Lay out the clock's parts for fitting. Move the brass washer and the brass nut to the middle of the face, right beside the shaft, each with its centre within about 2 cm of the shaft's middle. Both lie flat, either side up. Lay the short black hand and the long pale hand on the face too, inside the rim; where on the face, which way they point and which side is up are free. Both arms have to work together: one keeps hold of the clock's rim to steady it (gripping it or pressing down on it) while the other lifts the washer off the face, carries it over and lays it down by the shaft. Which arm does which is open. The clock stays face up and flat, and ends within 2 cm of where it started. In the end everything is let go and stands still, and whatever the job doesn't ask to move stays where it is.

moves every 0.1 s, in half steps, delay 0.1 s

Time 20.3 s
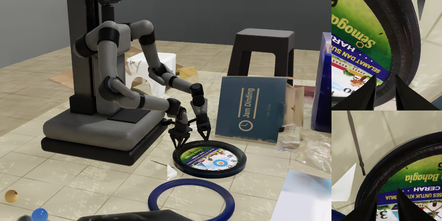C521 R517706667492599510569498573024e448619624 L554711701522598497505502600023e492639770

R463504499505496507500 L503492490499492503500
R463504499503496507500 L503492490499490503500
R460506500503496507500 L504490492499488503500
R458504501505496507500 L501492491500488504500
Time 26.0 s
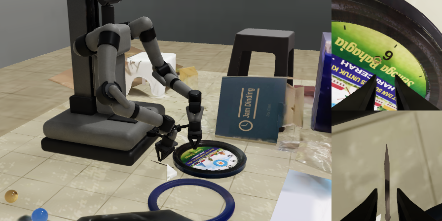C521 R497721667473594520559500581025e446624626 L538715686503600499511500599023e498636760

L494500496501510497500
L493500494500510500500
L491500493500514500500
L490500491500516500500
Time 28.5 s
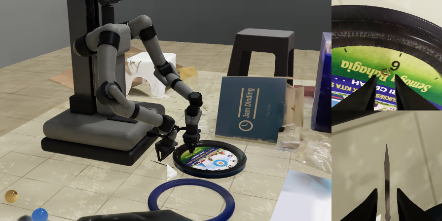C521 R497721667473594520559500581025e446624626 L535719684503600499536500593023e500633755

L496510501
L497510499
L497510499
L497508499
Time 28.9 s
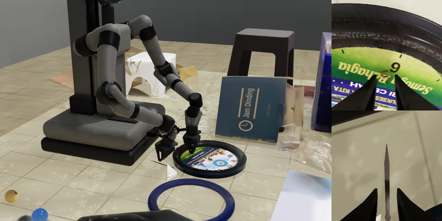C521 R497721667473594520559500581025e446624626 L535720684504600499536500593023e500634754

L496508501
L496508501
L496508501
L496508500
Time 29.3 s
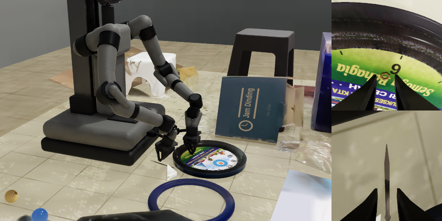C521 R497721667473594520559500581025e446624626 L535721684504600499536500593023e500634754

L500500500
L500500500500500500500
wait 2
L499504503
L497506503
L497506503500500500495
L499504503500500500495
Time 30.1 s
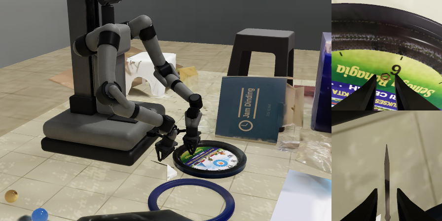C521 R497721667473594520559500581025e446624626 L535721683504600499537500593022e500634753

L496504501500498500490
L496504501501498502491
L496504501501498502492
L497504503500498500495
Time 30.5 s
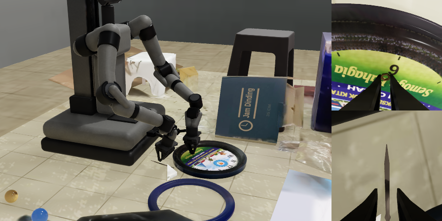C521 R497721667473594520559500581025e446624626 L535721683505600499537500593011e500634753

L497506503500500500495
L494504502501500502495
L496502500501500502505
L496504501
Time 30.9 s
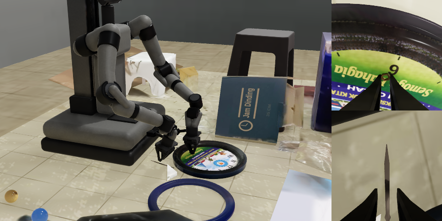C521 R497721667473594520559500581025e446624626 L535721683505600499537500593011e500634753

L496504501
L497504503
L497504503
L497504503
L497504503
L497504503
L500476500499498496500
L504450499496498491500
L512454493495500491500
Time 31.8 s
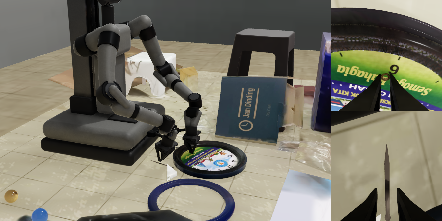C521 R497721667473594520559500581025e446624626 L535719683505600498537500593011e500634755

L519472495497498493500
L524486489499498492500
L528490483497498493500
L531490475496500491500
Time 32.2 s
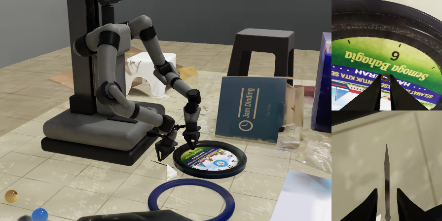C521 R497721667473594520559500581025e446624626 L536715682509600496536500593011e500633758

L533488473496500491500
L533488475495498491500
L533488475495498491500
L532492477497498493500
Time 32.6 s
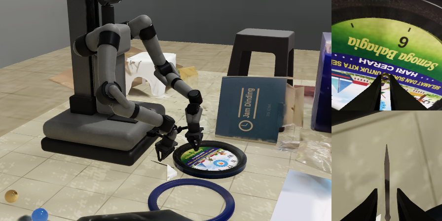C521 R497721667473594520559500581025e446624626 L540714678514599495537500593011e501633754

L532490477497498493500
L532490477495498493500
L528490479495498493500
L525490482497498493500
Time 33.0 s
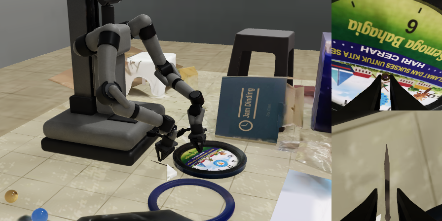C521 R497721667473594520559500581025e446624626 L544715675517598493536500593011e501632750

L523490483497500493500
L524490485498500494500
L523492487
L517490489496498495500
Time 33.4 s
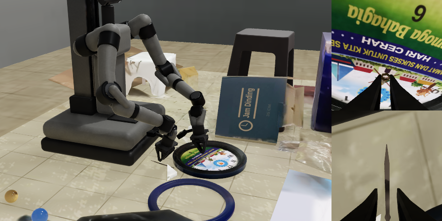C521 R497721667473594520559500581025e446624626 L547715673520598493536500593011e502632748

L515492490496500495500
L515496490
L514500491499500496500
L515496488
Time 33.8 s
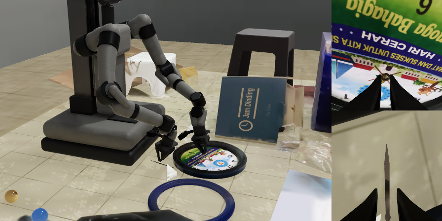C521 R497721667473594520559500581025e446624626 L548716671521597492536500593011e502632746

L515492490
L514496493
L515498494
L512500493
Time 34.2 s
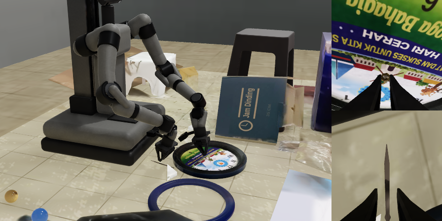C521 R497721667473594520559500581025e446624626 L549717671522597491536500593011e502631744

L512498493
L512498493
L513498495
L513500495
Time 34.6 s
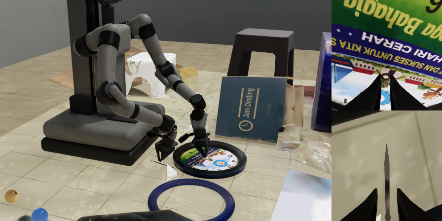C521 R497721667473594520559500581025e446624626 L549719670521597491536500593011e502631743

L513496495
L512490493
L512488493
L512490493
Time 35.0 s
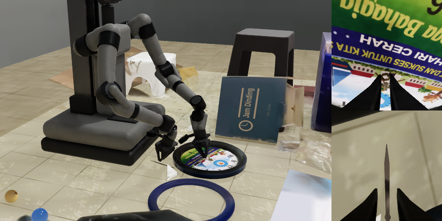C521 R497721667473594520559500581025e446624626 L549720670521597491536500593011e502631742

L511490496
L509492496
L504498499
hold
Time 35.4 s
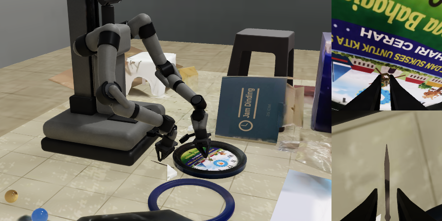C521 R497721667473594520559500581025e446624626 L550719670522597491536500593011e502631742

hold
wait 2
L503502501
L505504502
L503506503
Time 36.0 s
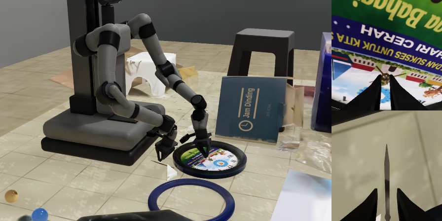C521 R497721667473594520559500581025e446624626 L551719670523597490536501593011e502631741

L500508500
L499508498
L500508500
L501504502
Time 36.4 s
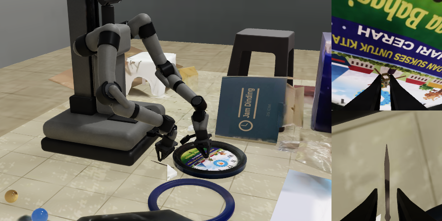C521 R497721667473594520559500581025e446624626 L551720670523597491536501593011e502630740

hold
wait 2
R502506499501498502500
R502512499
R504510499500496500500
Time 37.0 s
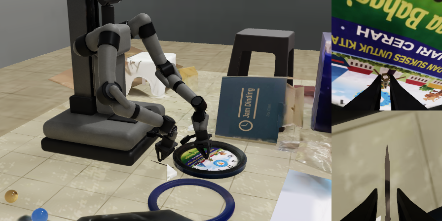C521 R497722667472594520558501581025e446625627 L551720670523597491536501593011e502630740

R502510499
R500512500
R500512500
R501510502
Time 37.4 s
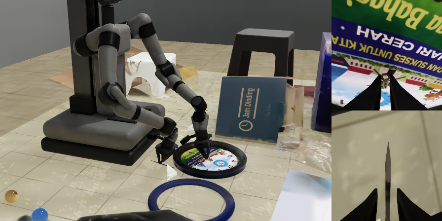C521 R497724667471594519557501582025e447626628 L551720670523597491536501593011e502630740

R503508501
R502506499
R502506499
R500506500
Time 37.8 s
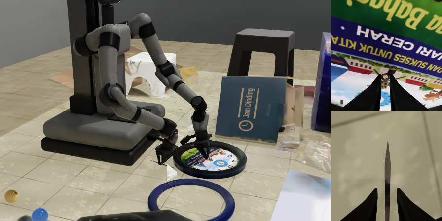C521 R497725667472594519557501582025e448627629 L551720670523597491536501593011e502630740

R500504500
R500500500
hold
hold
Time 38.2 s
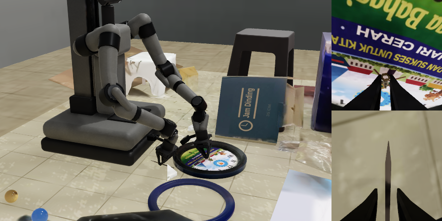C521 R497725667472594519557500582025e448627629 L551720670523597491536501593011e502630740

hold
R497504499
R496506500
R496506501500500500495
R496504501500500500495
R496504501500500500490
R496502501500500500490
R497502499500500500491
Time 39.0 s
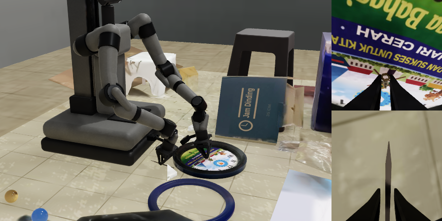C521 R497725666472594519556500583016e448627629 L551720670523597491536501593011e502630740

R498502501500502500493
R499502503500500500495
R499502503500502500495
R499502503500502500495
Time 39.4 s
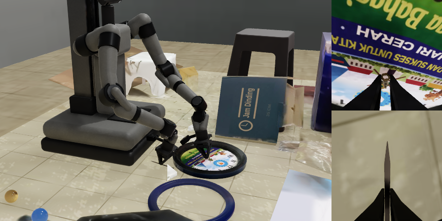C521 R497725666471594519556500583007e448627629 L551720670523597491536501593011e502630740

R501502502500502500495
R501502502500500500505
hold
hold
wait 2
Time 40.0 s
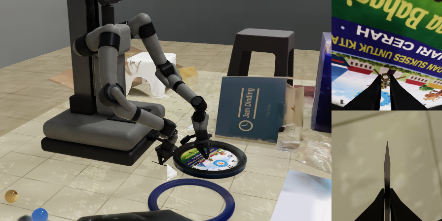C521 R497725666471594519556500583007e448627629 L551720670523597491536501593011e502630740

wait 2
R500502504
L500500500499500498514
L500500500499500498511
L498502501500498500507
hold
